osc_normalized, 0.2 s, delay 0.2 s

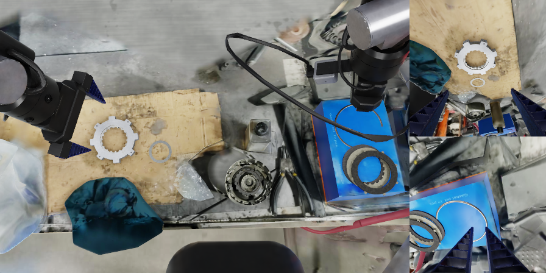R 438 -332 119, -16 -8 -98, 97 -20 -14, 22. L 397 233 136, 1 -30 -95, 96 -27 10, 103. Camera 145 6 944, 27 -1 -96, -2 -100 0

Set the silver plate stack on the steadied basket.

[-0.210, 0.236, -0.014, 0.275, -0.098, -0.061, -0.83, 0.000, 0.000, 0.000, 0.000, 0.000, 0.000, -0.99]
